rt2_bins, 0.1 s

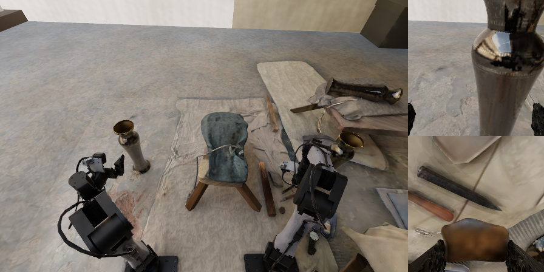R 309 -432 74, -3 -10 -99, 82 -57 4, 48. L 379 425 217, 99 -14 -2, -14 -99 2, 93. Camera -115 28 870, 68 -1 -73, -2 -100 0

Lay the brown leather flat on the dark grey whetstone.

0 133 134 127 130 128 137 241 128 128 128 128 128 128 0
